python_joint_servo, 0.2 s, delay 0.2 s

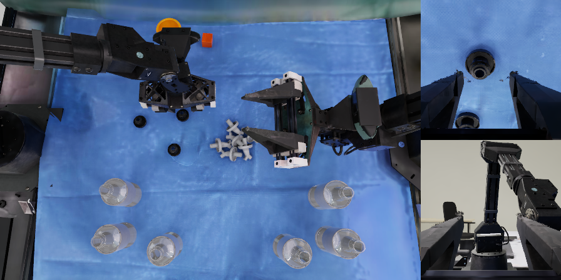R joints -3 19 52 -1 -101 1, 5 -40 252, 0 85 53, 100 0 1, 45. L joints 14 15 21 -1 53 -76, 89 92 45, 1 -1 -100, 0 -100 1, 38. Camera -142 5 680, 24 4 -97, 1 -100 -4
right.servo_j([-0.047, 0.335, 0.912, -0.023, -1.769, 0.018])
right.gripper.move(0.045)
left.servo_j([0.243, 0.254, 0.366, -0.015, 0.918, -1.326])
left.gripper.move(0.038)

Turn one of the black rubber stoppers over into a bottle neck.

right.gripper.move(0.044)
left.servo_j([0.240, 0.297, 0.391, -0.019, 0.877, -1.326])
